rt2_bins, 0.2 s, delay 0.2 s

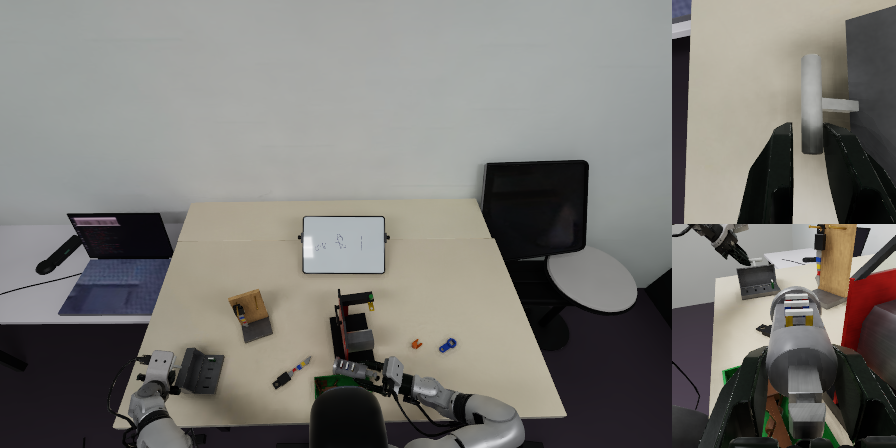R 229 -46 118, 33 94 -7, 94 -33 -3, 36. L 273 467 71, 65 14 -75, -8 -96 -25, 16. Camera -55 12 1009, 67 -2 -75, -5 -100 -2

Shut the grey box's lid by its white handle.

0 128 128 128 128 128 128 255 127 123 132 128 128 128 205
